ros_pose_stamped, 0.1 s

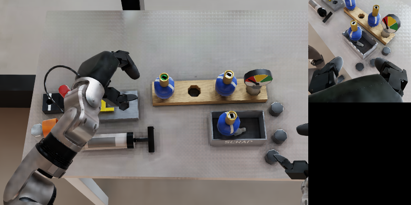R 233 -245 124, 46 56 -69, 76 -65 -3, 63, tips -15 45 130, -17 119 128, -47 42 59. L 354 69 135, -5 -64 -77, 100 -7 0, 36, tips 8 62 125, 9 105 132, 45 42 56. Camera 8 -4 865, 39 4 -92, 2 -100 -3
right_pose: {position: {x: 0.2332, y: -0.2446, z: 0.1243}, orientation: {x: -0.838, y: -0.377, z: -0.354, w: 0.175}}
right_gripper: {position: 0.0626}
right_thumb: {thumb_x: -0.0150, thumb_y: 0.0450, thumb_z: 0.1302}
right_index: {index_x: -0.0172, index_y: 0.1188, index_z: 0.1276}
right_middle: {middle_x: -0.0474, middle_y: 0.0421, middle_z: 0.0593}
left_pose: {position: {x: 0.3540, y: 0.0686, z: 0.1349}, orientation: {x: 0.686, y: 0.642, z: -0.251, w: 0.233}}
left_gripper: {position: 0.0356}
left_thumb: {thumb_x: 0.0078, thumb_y: 0.0616, thumb_z: 0.1252}
left_index: {index_x: 0.0089, index_y: 0.1054, index_z: 0.1321}
left_middle: {middle_x: 0.0451, middle_y: 0.0419, middle_z: 0.0556}

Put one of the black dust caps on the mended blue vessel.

right_pose: {position: {x: 0.2190, y: -0.2541, z: 0.0917}, orientation: {x: -0.872, y: -0.349, z: -0.314, w: 0.135}}
right_gripper: {position: 0.0546}
right_thumb: {thumb_x: -0.0147, thumb_y: 0.0467, thumb_z: 0.1302}
right_index: {index_x: -0.0168, index_y: 0.1174, index_z: 0.1276}
right_middle: {middle_x: -0.0474, middle_y: 0.0421, middle_z: 0.0592}
left_pose: {position: {x: 0.3406, y: 0.1041, z: 0.1513}, orientation: {x: 0.641, y: 0.667, z: -0.254, w: 0.283}}
left_gripper: {position: 0.0423}
left_thumb: {thumb_x: 0.0077, thumb_y: 0.0620, thumb_z: 0.1251}
left_index: {index_x: 0.0088, index_y: 0.1050, index_z: 0.1320}
left_middle: {middle_x: 0.0451, middle_y: 0.0419, middle_z: 0.0555}
